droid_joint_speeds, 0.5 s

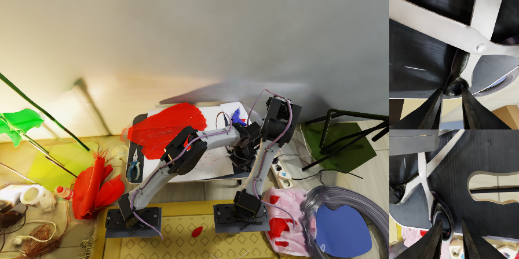R joints -26 135 94 -78 -12 -112, 298 -319 18, -33 39 -86, 92 -5 -38, 22. L joints -61 143 114 -51 22 -91, 200 -269 20, -24 -33 -91, 50 -85 17, 22. Camera -180 -35 902, 56 -1 -83, -4 -100 -2

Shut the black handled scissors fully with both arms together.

[-0.01, -0.03, -0.04, 0.02, 0.01, -0.01, 0.98, 0.00, 0.01, 0.01, -0.01, -0.01, 0.01, 0.95]
